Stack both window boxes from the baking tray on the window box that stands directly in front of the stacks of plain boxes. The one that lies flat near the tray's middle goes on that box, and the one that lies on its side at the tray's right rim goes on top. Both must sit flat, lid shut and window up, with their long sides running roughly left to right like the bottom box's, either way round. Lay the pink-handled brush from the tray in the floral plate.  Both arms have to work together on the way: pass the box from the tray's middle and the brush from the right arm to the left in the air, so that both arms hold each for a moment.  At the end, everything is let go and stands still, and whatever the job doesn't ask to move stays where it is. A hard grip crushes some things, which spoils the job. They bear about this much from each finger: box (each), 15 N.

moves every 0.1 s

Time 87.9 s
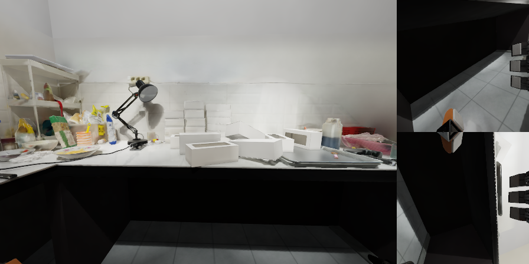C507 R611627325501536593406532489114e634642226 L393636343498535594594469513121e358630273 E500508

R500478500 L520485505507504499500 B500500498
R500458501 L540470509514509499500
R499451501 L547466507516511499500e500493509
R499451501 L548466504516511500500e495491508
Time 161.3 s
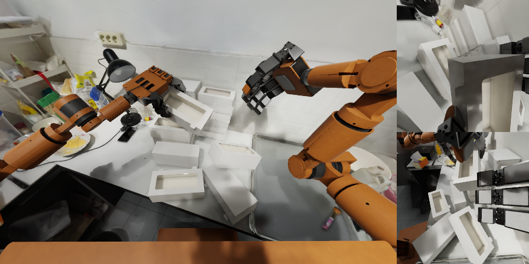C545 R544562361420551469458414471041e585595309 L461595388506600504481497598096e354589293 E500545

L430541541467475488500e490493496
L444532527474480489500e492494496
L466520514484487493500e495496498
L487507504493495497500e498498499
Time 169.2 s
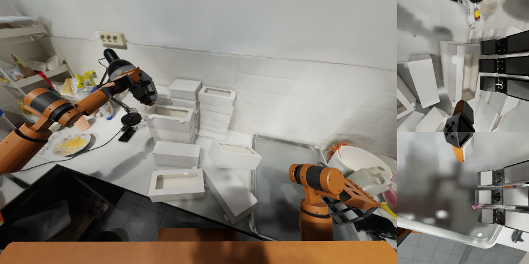C545 R631658304455589494447479582041e589641242 L444588391543588481464536586046e348592287 E500545

R532502440487507485500e501501460
R525498453490506488500e501500469
R518497466493504491500e501499477
R510497480496502495500e501499486
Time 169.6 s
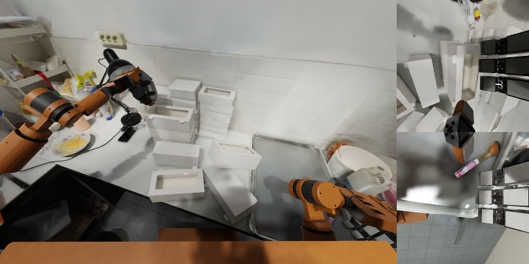C545 R641657286469594484451498587041e589641230 L444588391543588481464536586046e348592287 E500545

R503499493e501500495
hold
hold
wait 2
R501512501e503500495
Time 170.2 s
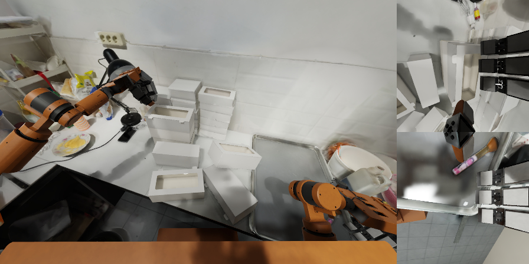C545 R642658285470594484452499587041e589641228 L444588391543588481464536586046e348592287 E500545

R501536501e507499486
R501542498499499500500e507499483
R501522496e504499489
R500505498
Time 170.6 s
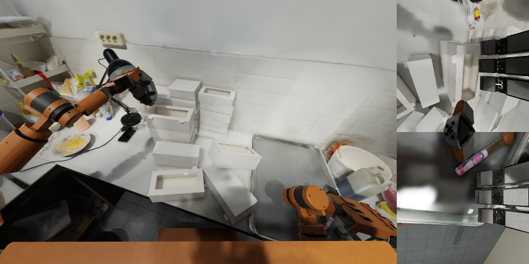C545 R642670284470594483451500587041e591641224 L444588391543588481464536586046e348592287 E500545

hold
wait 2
R500501500
R500502500
R500502500
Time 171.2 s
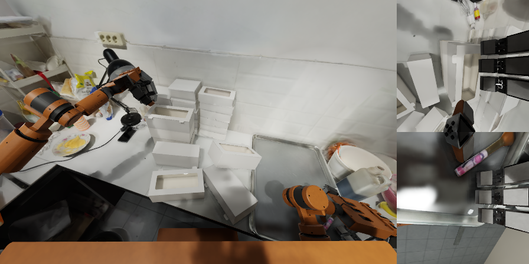C545 R642670285470594484451500587041e591641224 L444588391543588481464536586046e348592287 E500545

R500502500
R500503500
R501503500
R500502500
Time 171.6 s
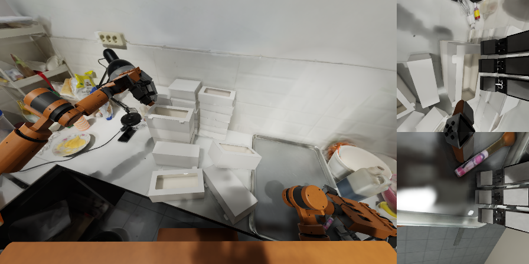C545 R642671285470594484451499587041e592641224 L444588391543588481464536586046e348592287 E500545

R500502500
R500503500
R500503500
R500503501
